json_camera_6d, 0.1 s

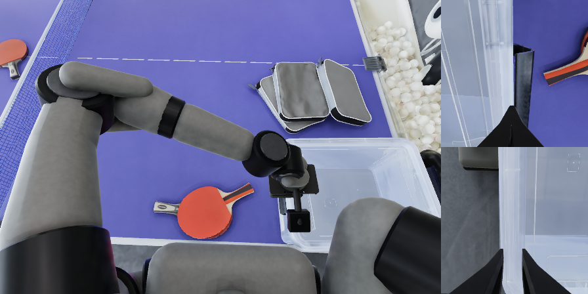R 493 226 537, -26 40 88, 0 -91 41, 17. L 165 108 585, 10 43 90, -100 4 9, 0. Camera 775, 0 -42 -91
{"right": {"position": [0.493, 0.226, 0.537], "rotation": [-0.965, -0.103, -0.241, -0.004, -0.913, 0.408], "gripper": 0.017}, "left": {"position": [0.165, 0.108, 0.585], "rotation": [0.001, 0.904, -0.428, -0.995, 0.042, 0.086], "gripper": 0.000}}

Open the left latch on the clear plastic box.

{"right": {"position": [0.494, 0.228, 0.538], "rotation": [-0.967, -0.102, -0.232, -0.003, -0.911, 0.413], "gripper": 0.000}, "left": {"position": [0.156, 0.110, 0.585], "rotation": [-0.015, 0.905, -0.424, -0.996, 0.026, 0.089], "gripper": 0.000}}
